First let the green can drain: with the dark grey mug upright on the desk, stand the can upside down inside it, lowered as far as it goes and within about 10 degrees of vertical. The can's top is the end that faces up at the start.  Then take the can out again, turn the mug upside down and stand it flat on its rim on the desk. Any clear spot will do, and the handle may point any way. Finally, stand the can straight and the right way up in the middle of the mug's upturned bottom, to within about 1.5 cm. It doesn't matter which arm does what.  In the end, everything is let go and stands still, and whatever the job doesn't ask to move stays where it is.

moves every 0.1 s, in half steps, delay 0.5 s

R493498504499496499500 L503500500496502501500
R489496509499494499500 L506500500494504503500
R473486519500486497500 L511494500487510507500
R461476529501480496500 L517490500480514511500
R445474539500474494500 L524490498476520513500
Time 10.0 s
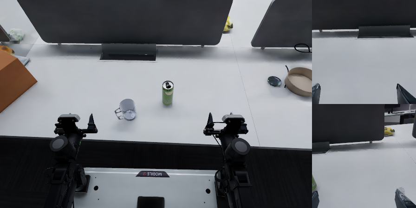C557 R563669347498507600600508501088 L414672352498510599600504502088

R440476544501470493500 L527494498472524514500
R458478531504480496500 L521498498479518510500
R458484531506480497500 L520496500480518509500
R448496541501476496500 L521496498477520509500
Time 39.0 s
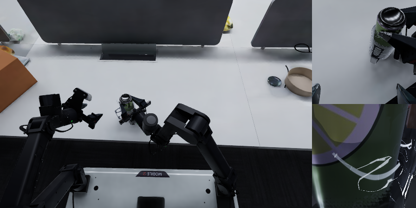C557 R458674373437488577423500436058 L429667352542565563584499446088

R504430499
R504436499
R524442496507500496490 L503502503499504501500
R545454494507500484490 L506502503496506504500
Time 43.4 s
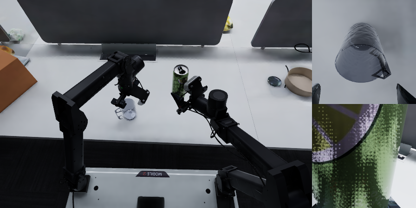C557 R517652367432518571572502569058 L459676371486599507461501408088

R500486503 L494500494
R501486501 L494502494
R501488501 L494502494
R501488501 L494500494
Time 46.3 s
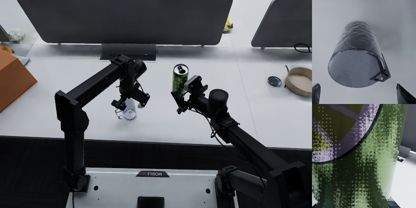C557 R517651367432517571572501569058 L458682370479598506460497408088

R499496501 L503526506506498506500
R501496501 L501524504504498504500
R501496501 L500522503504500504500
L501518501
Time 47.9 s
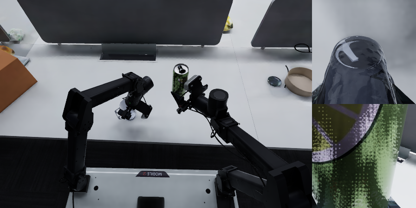C557 R517651367432516571572501569058 L457698371468594512461499408074

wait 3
L501492501499498496490
L500484500499496493490
L501470499494492480490
L503460497491490472490
L506458500490486465490
L504468499490486462490
L506478497487486459490
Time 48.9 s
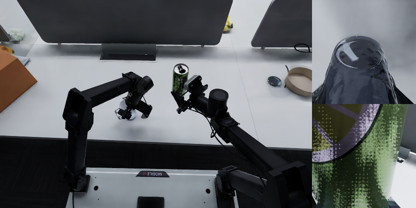C557 R517650367432516571572501569058 L457697371469594511462498407074

L508480497488486458490
L511486497490486456490
L513488498490486456490
L513488501491486455490
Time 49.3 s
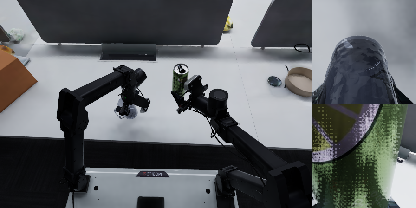C557 R517650367432516571572501569058 L457692371487599502472499404074

L513488501491486455490
L514488500494486455490
L516490501494486455490
L517490503494486452490
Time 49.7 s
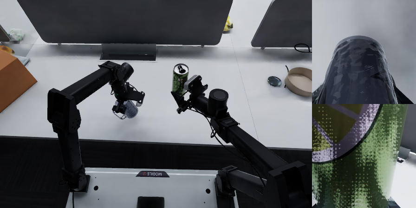C557 R517650367432516571572501569058 L457691370512599494483496402074

L516490504494486452490
L514490503495486453490
L517490503497486452490
L516490504497486449490
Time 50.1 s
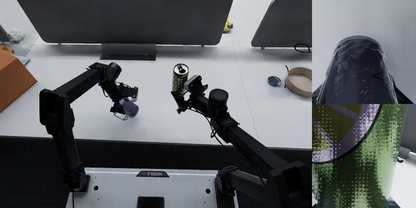C557 R517650367432516571572501569058 L458692370541591490494492401074

L516490507497486449490
L516494507498486451490
L514500506498486451490
L513506504500488452490
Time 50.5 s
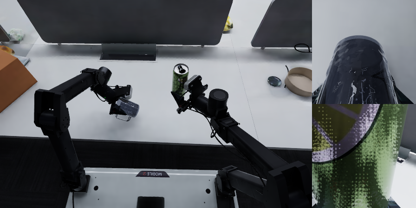C557 R517650367432516571572501569058 L458694370564577491502487401074

L513504507501488453490
L511502508501492462490
L510498507501496470490
L509498503503498477490
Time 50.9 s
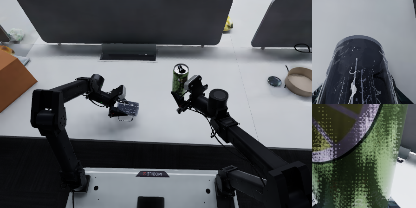C557 R517650367432516571572501569058 L459696370580560496508483402074

L507500501504498482490
L507496501503500486490
L504496501503500491490
L503494500503500494514
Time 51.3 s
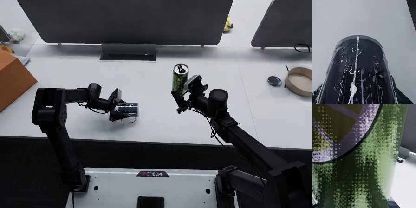C557 R517650367432516571572501569058 L460701371591542501511479403074

L503494500503500494514
L503494500501500496510
L503492500
L503492500
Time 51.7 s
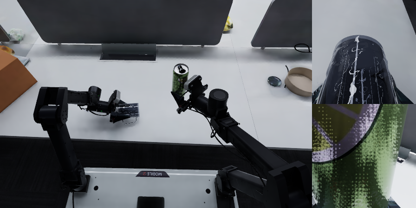C557 R517650367432516571572501569058 L460702371593537503511479403074

L503492500
L503492500
L500492500504502504500
L499490499504502513500
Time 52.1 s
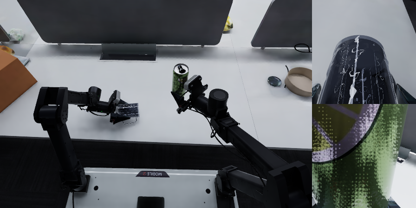C557 R517650367432516571572501569058 L460702371593537503512479403086

L496488499504502527500
L494486500507502535500
L496490499506504540500
L499492499505504541500
L500494497503504542500
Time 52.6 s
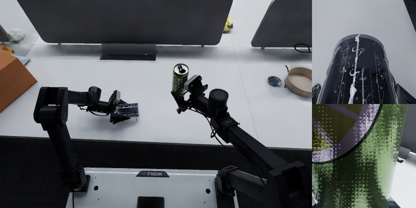C557 R517650367432516571572501569058 L460702371591541503513479403087

L501494499503502542500
L500496500503502542500
L500496500503502542500
L500494500502502544500
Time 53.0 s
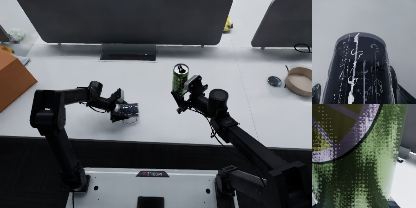C557 R517650367432516571572501569058 L459701371578563502515485402087

L500494500502502544500
L500496500500502542500
L497502497499502544500
L496504499499502544500
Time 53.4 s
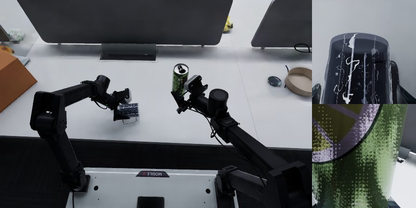C557 R517650367432516571572501569058 L459701371557582502516491402087

L496502499498502542500
L496502499498502542500
L496502496496504544500
L496500496496504544500
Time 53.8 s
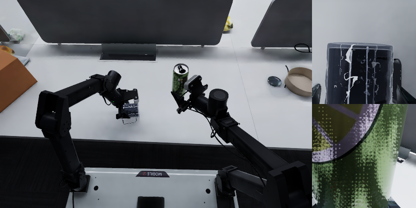C557 R517650367432516571572501569058 L459701371531595501516496401087

L494500497496502544500
L494498497496502544500
L493498496496502544500
L491498494495502537500
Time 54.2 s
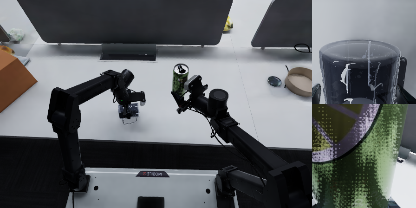C557 R517650367432516571572501569058 L459702371503600499514499401087

L493496496496502530500
L494494497499500516475
L496494496500500506475
L497494500501500501486
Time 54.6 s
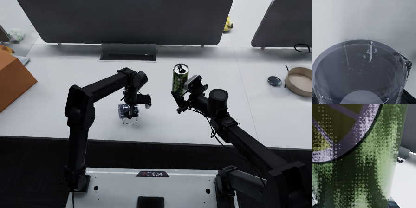C557 R517650367432516571572501569058 L459702372475597497511500401087

L497494500501500501489
L497494500501500501489
L497494500501502501489
L497494500
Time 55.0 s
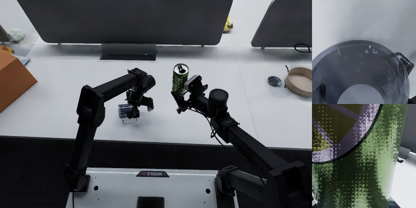C557 R517650367432516571572501569058 L459703371464593495511499401074

L497494500
L497494500
L497494500
L497494500
L500496500
L500496500
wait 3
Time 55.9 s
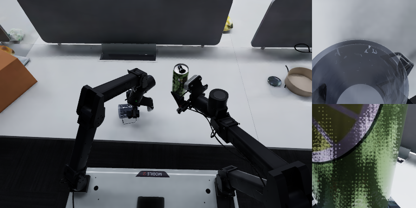C557 R517650367432516571572501569058 L458703371463593495511499401074

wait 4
L501490499499500496490
L501482499500500492490
L503472500500498480490
L504466501503498472490
L509470503504500462490
L510474504504500459490
L514482506504500456490
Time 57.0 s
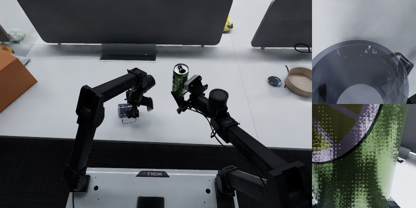C557 R517650367432516571572501569058 L458700371465594496510500401074

L517486506504500453490
L518490507505502452490
L518490507507502453490
L520490508507502453490
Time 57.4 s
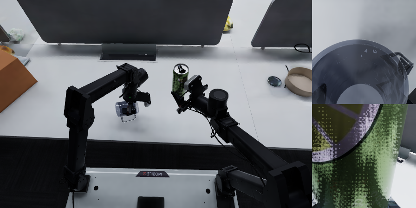C557 R517650367432516571572501569058 L458693371487599498511499401074

L521490510505502452490
L521490510507502450490
L521490507507502450490
L523490508507502450490
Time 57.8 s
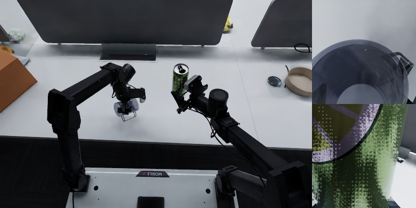C557 R517650367432516571572501569058 L458691370514599500511499401074

L521490510507502450490
L521490510508502449490
L521490510508502449490
L521490510509502448490
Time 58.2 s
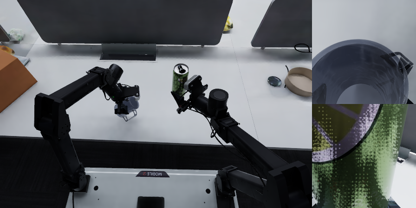C557 R517650367432516571572501569058 L459691370537593502512498401074

L521490510509502448490
L518492510509502448490
L518494510509504448490
L517500508508504452490
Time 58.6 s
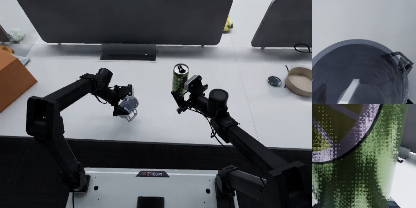C557 R517650367432516571572501569058 L461691370561579505512497401074

L514504506507504453490
L511504506505502463490
L509502506505502472490
L509496506505502480490
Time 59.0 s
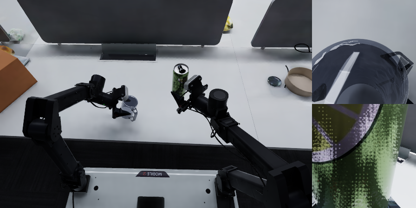C557 R517650367432516571572501569058 L463692371580559509512498401074

L507498501503504483490
L507502501503504486490
L506502500501504487490
L504498501501504487490
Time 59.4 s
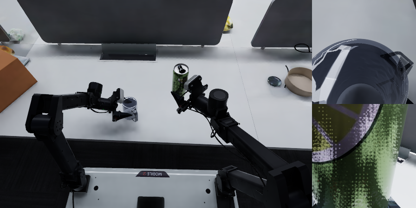C557 R517650367432516571572501569058 L464696371589543510512498401074

L504496499501504487490
L504494499501502490515
L504494499500502492515
L504494499500502492510
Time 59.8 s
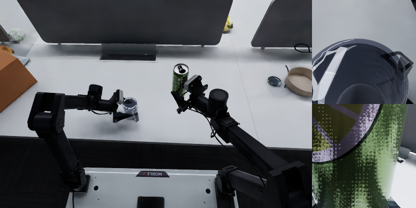C557 R517650367432516571572501569058 L464698372591540511512498401074

L504494499501504493500
L504494499501504493500
L504494499500502494500
L503494500500502494500
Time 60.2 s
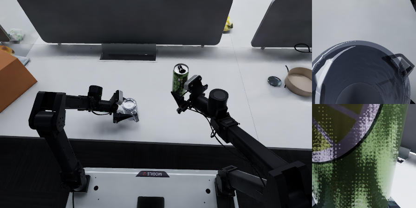C557 R517650367432516571572501569058 L464698372592538511512498401086

L503494500500502494500
L503494500500502494500
L503494500500502494500
L503494500501502493500
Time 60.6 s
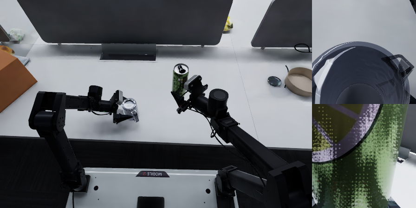C557 R517650367432516571572501569058 L464698372592538511512498401087

L503494500501502493500
L503496500
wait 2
L494494497500502497500
L487490496500502500500
R492504500 L469480495499502504500
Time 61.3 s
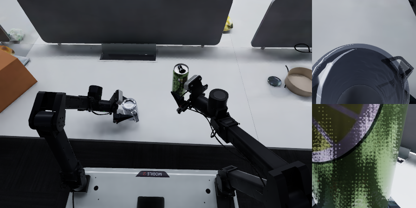C557 R517650367432516571572501569058 L464697372592537511512499401087

R482508502 L453468496500502508500
R460514503501498501490 L442464493499502513500
R443520506 L438464489499502516500
R462514505 L459480488499502513500
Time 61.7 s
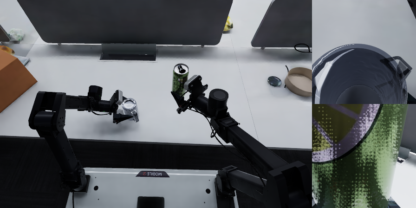C557 R517650367432516571572501569058 L464697371592537509511498401087

R460514506500500500490 L463478486497502511500
R445518508 L456468490499502513500
R439522505500498503490 L450462493500502514500
R439518508501498504490 L449462489499502516500
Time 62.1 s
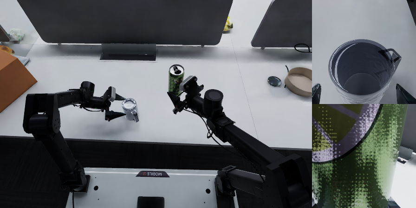C557 R510653368431516570571500570058 L453690371590543509511498401087

R438514512 L448462488496502516500
R439512508503498503490 L452462489497502514500
R439514508 L463472489497502511500
R435516509501498501490 L474482489497502509500
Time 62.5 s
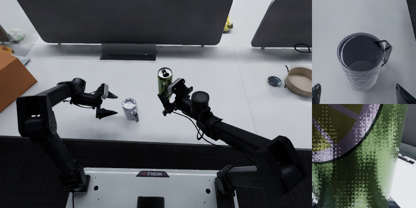C557 R500658369430518569570500571058 L445684371586550510512499401087

R439518508 L480486492497502506500
R439518508 L489492494
R436518508501500504490 L494498497
R446516506
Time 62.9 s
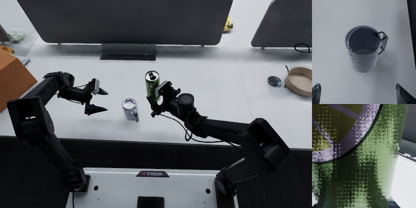C557 R488663371429517568569499572058 L435677370581557509511499401087

R456514505500498503490
R463510506
R466510503
R473508502
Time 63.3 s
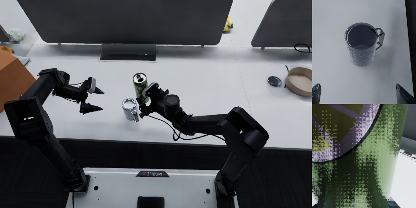C557 R475668372428517567568499574058 L433675369580559508511499401087

R479506502
R484504502
R486504500501500501490
R486504500
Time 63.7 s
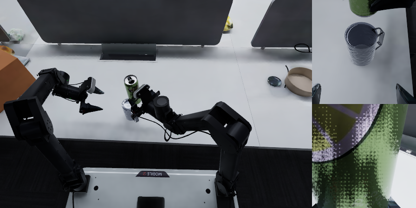C557 R467672373427517566567499574058 L433675369580559508511499401087

R487502499
R489502500
R489502500
R493498499
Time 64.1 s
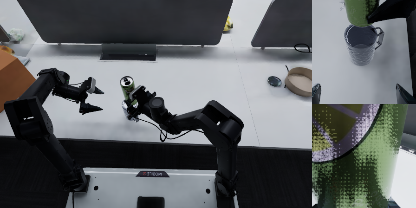C557 R464673374427517566567499574058 L433675369580559508510499401087

R497496497
R499496499
R499496499
R499496499
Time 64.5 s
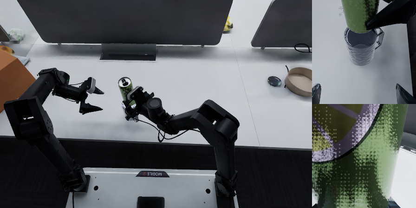C557 R462675374427517566567499574058 L433675369580559507510498401087

R499496499
hold
hold
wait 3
R500504500
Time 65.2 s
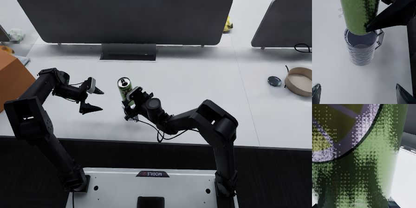C557 R461674374427517566567499574058 L433675369580559507510498401087

R497510500500498500490
R497516500
R497518497
R499514499
R499516499
R500518497
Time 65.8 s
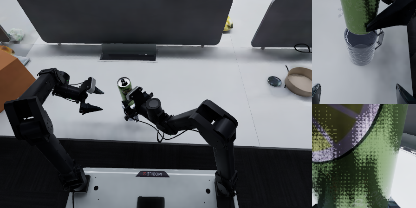C557 R461675374427516566567499574058 L433675369580559507510498401087

R500516497
R500512497
R500512497
R501512496
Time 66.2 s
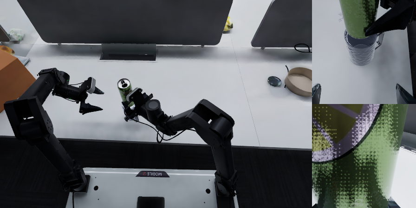C557 R461678374427516566567499574058 L433675369580559507510498401087

R501512496
R501510496
R501510496
R501512496
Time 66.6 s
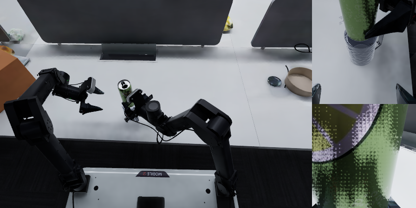C557 R460678374427515566567499574058 L433675369580559507510498401087

R501512496
R501510496
R501512496
R501512496
R501512496
R501512496
R501512496
R500510497
R500510497
R500510497
R500510497
R500510497
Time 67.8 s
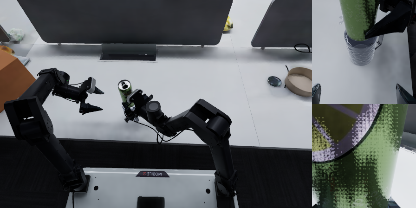C557 R461678374427514566567499574058 L433675369580559507510498401087

R500510497
R500510497
R500510497
R500508497
R501510499
R500510497
R500510497
R500510497
R501510499497498497532
R500510497497498497531
R501506501499500499521
R503502503500502500505
R503502503
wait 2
